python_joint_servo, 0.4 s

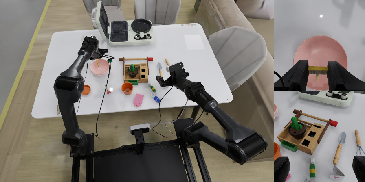R joints 23 52 -35 1 18 -1, 279 -180 223, 79 32 -53, 37 -93 -1, 83. L joints -12 115 -103 13 59 -32, 489 215 154, 42 12 -90, 23 -97 -2, 23. Camera -188 3 885, 50 -3 -87, -7 -100 -1
right.servo_j([0.404, 0.914, -0.616, 0.023, 0.307, -0.014])
right.gripper.move(0.083)
left.servo_j([-0.211, 2.009, -1.792, 0.232, 1.034, -0.557])
left.gripper.move(0.023)

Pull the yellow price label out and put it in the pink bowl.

left.servo_j([-0.189, 2.100, -1.885, 0.178, 1.041, -0.513])
left.gripper.move(0.011)
